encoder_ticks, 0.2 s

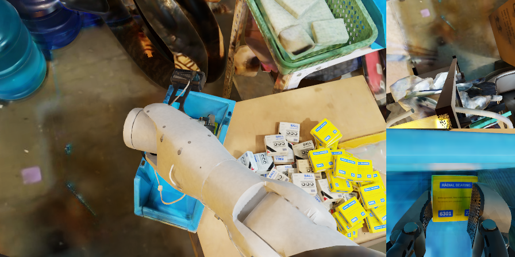R joints -11 -117 -109 -16 125 57 22, 546 -94 37, 29 -45 -85, -51 -82 26, 35. L joints 117 15 -147 -106 -14 11 -72, 461 341 474, 54 -14 -83, -29 -96 -3, 121. Camera 186 27 1016, 34 -9 -94, -26 -96 0
1921,712,810,1871,3467,2699,2301,35,3376,2214,373,840,1886,2177,1233,121

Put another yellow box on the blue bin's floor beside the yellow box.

1926,712,814,1866,3465,2700,2300,34,3376,2214,373,840,1886,2177,1233,121
